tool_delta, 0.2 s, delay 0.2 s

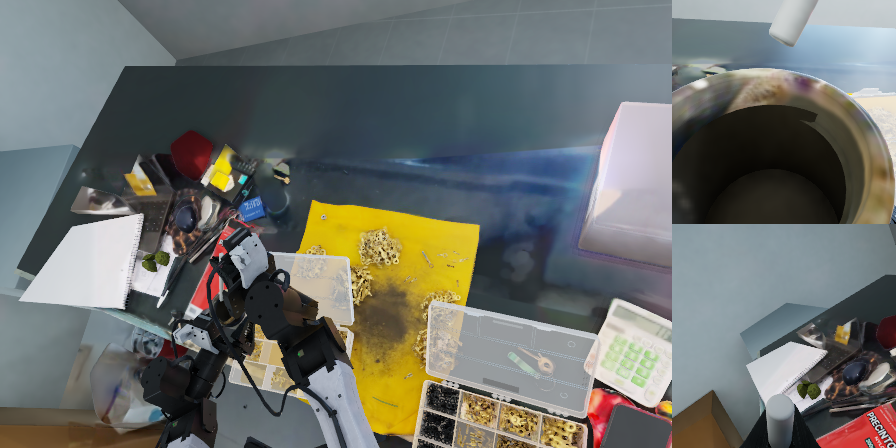R -415 527 189, -86 -6 51, 41 51 75, 5. L -480 700 141, 31 27 91, 95 -2 -32, 71. Camera 875, -33 87 38, 94 35 0

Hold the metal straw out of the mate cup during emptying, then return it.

R500500500500500500495 L501499500501500501459
